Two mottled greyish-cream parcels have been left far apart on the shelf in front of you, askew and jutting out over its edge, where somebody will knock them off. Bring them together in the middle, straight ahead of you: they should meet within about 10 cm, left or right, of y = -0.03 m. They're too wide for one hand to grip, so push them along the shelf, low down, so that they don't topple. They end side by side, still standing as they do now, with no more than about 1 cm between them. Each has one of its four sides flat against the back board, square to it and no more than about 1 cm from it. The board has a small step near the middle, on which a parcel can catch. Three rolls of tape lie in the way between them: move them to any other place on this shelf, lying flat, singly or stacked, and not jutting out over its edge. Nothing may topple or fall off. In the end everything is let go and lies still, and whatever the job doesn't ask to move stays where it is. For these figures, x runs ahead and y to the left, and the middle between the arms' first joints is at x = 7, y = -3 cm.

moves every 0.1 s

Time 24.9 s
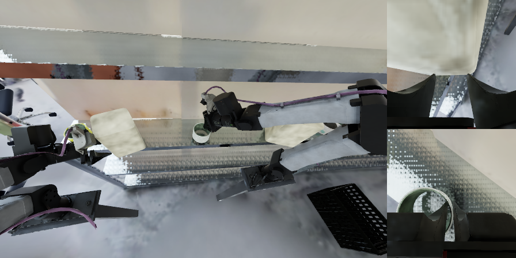C556 R524628338451570552575503566010 L421631305568546557551526418053

R567485487495517514491 L511507509494492499500
R569490490496520515491 L512505512495491499500
R567488493498522517491 L513501514496491499500
R561476497501525519491 L515495519498491499500
R559469499503526520491 L516491522500491499500
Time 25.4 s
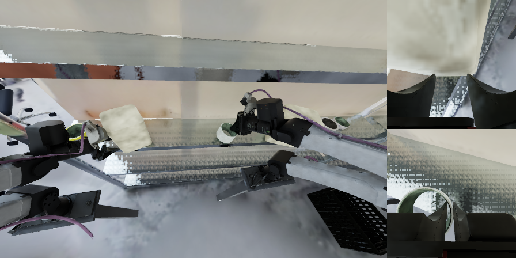C556 R557623336459564565591519538010 L428631310565546561555526421053

R554457498507527520491 L518489524501492499500
R552449496509526519491 L520487527502493499500
R547452490510526516491 L522486531503495498500
R543450487512526514491 L524485533503496498500
R538449482514525510491 L526485532503498498500
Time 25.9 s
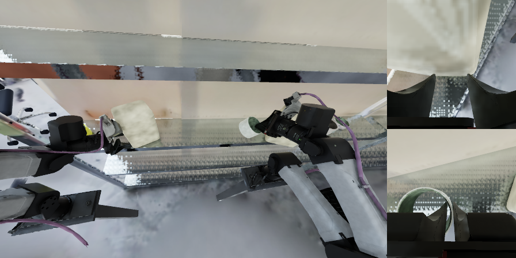C556 R582611332482553583594534498010 L436631318563547562557526422053

R536449479514525506491 L529484532504501498500
R530440474513525502491 L528484533505506498500
R525432470511526498491 L526484533506510498500
R526425475509527495491 L526483534507516497500
R530423483507529492491 L526481534508521497500
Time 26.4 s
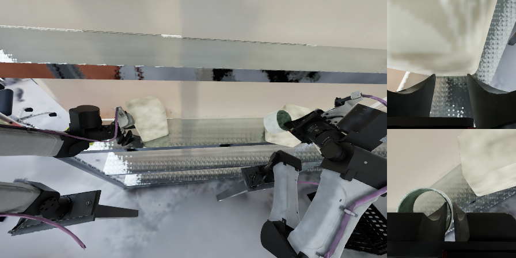C556 R597592322519545587584538462010 L445631327568547557551526418053

R541438497501523492491 L527481533508524497500
R554451507497520492491 L527482532508524498500
R569468506495520494491 L528485527508524498500
R581477499494523495491 L528486525507523498500
R580482496495516494491 L527489520505518498500
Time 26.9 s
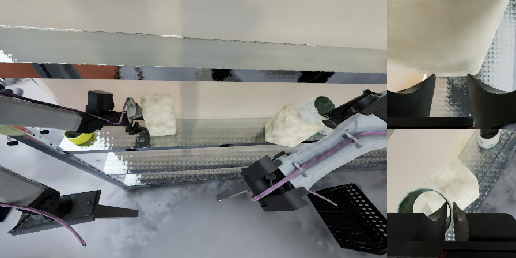C556 R628576322556548567561530427010 L454630338581546537527526407053

R577483498496511494491 L526491517504514498500
R577489495495509495491 L522493514503508499500
R578493494495508495491 L520494513502504499500
R576509493494507497491 L513495507
R573522493493506499491 L505498503501501499500
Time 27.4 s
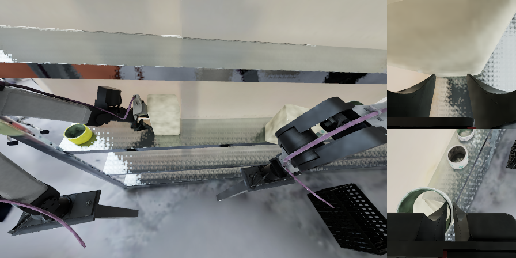C556 R662581322564553555551525417010 L458630341583546531521527406053

R562539499491503501491 L503498503
R552550505490501502491 L503498503
R537561511489499502491 L503498503
R526572515487499504491 L503498503
R515572522486499504491 L503498503
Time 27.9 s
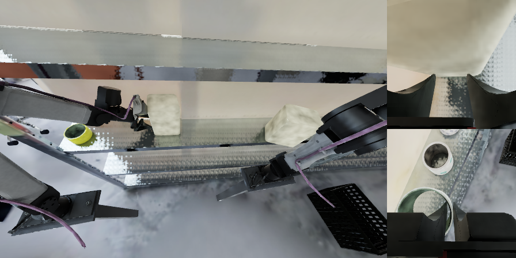C556 R682606327561562549550517415010 L458630341583545532521527406053

R511567526486500503491 L502498503
R512549540487500498491 L502498502
R515533552488501494491 L502498502
R511526550491500493491 L502498502
R509522543493501494491 L502498502
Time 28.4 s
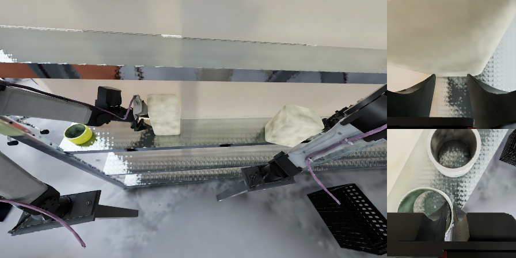C556 R682629347557569543558503418010 L458630341583545532521527406053

R509516521497502496491 L502498502
R507515506500502498491 L502497501
R510503500502503497491 L501497501
R506501500501502498491 L501497501
R505500500 L501497501
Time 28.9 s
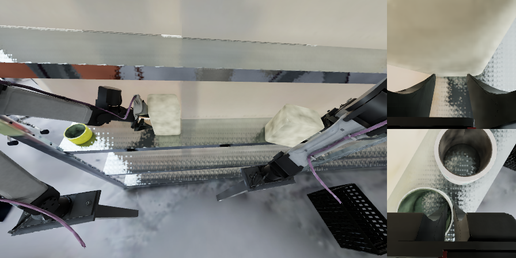C556 R684633351559568544559500419010 L459630341583545532521527406053

R505500500 L501498501
R505499500501502499533
R505498500501502499533
R504498500501502499524
R504499500
